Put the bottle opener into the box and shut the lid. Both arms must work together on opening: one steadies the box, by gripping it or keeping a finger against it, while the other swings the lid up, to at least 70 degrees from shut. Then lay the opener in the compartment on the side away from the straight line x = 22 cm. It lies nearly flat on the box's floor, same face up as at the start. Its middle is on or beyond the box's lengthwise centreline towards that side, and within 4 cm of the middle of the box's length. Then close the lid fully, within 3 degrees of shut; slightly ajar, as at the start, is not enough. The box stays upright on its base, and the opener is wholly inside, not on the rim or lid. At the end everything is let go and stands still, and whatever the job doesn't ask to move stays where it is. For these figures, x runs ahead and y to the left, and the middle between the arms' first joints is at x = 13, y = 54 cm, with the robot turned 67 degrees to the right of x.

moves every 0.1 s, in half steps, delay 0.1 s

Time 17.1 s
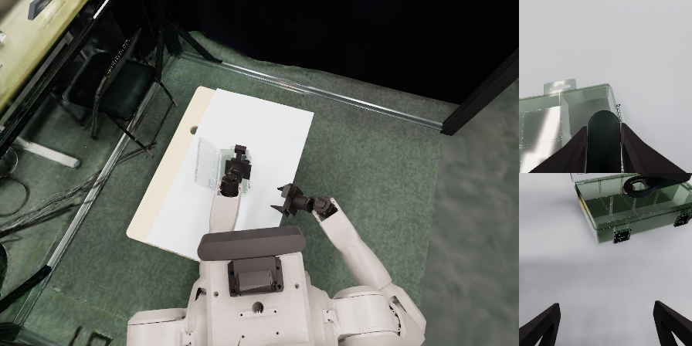C568 R508808349419550530535500594074e603777236 L476800389515562577598501480027e455790242

R454504534500494500500 L462494502502488498490e486502499
R465502529500494500500 L468492503502490500490e478502500
R468506521500494500500 L466494503502492500490
R468514517 L463492504502490500490
R472506517500496500500 L472492503500492500490
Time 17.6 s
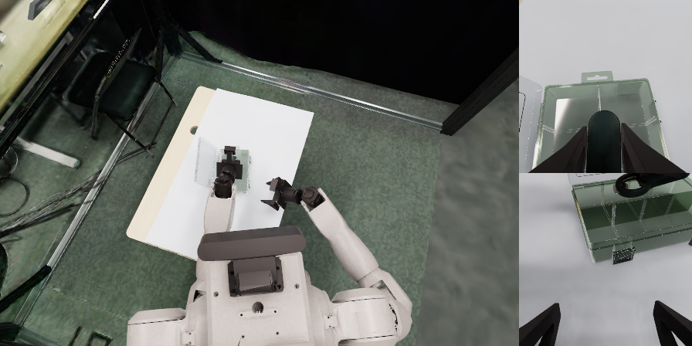C568 R498811355417550525529500596074e597780247 L466801389507562578600501490027e453790241

R475504512 L482494502500494498490e486502503
R481504510500496500500 L486492503e480502504
R485504509 L485492505502498500490
R483504504500496500500 L483490504502496502490
R483504504 L483490504502494500490
